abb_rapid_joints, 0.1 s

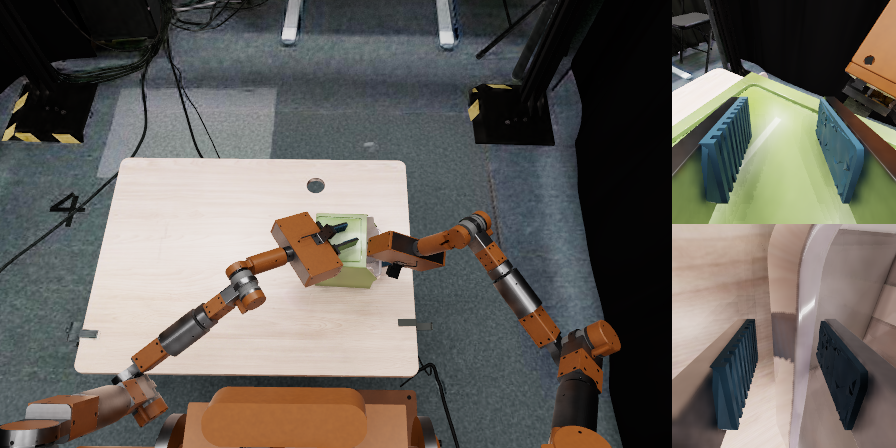R joints 145 -65 -138 -79 70 77 -139, 514 -150 47, 20 50 -84, 2 86 52, 32. L joints -108 -92 143 -99 -15 44 0, 535 -71 143, 49 -78 -39, -85 -53 0, 36. Camera -37 -47 1274, 47 0 -88, 1 -100 0
T_ROB_R: MoveAbsJ [144.8,-64.6,-138.1,-78.8,70.2,76.8,-139.1], vmax, fine, tool0;
T_ROB_R: g_MoveTo 32.2;
T_ROB_L: MoveAbsJ [-107.9,-91.5,143.3,-99.4,-14.9,44.3,0.3], vmax, fine, tool0;
T_ROB_L: g_MoveTo 36.5;

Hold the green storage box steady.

T_ROB_R: MoveAbsJ [144.8,-64.6,-138.1,-78.8,70.2,76.9,-139.0], vmax, fine, tool0;
T_ROB_R: g_MoveTo 39.5;
T_ROB_L: g_MoveTo 37.3;
